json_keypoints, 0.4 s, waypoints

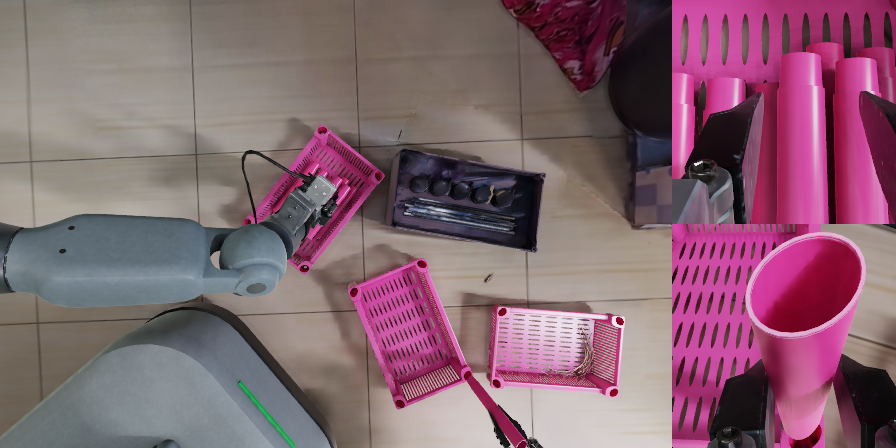R 363 -303 182, 18 82 -54, 98 -22 0, 22. L 409 253 85, 57 10 -82, 18 -98 0, 35. Camera 366 187 750, 0 -1 -100, 76 -65 0
{"right": {"points": [341.3, -401.5, 247.3, 342.7, -298.6, 182.0, 383.8, -307.8, 182.1]}, "left": {"points": [340.9, 240.5, 182.8, 414.3, 225.9, 85.0, 404.1, 280.2, 84.9]}}

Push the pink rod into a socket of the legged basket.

{"right": {"points": [340.0, -403.4, 239.4, 352.6, -302.6, 174.6, 372.1, -307.0, 174.7]}, "left": {"points": [344.2, 245.0, 141.6, 416.5, 232.9, 43.2, 407.0, 283.5, 43.4]}}
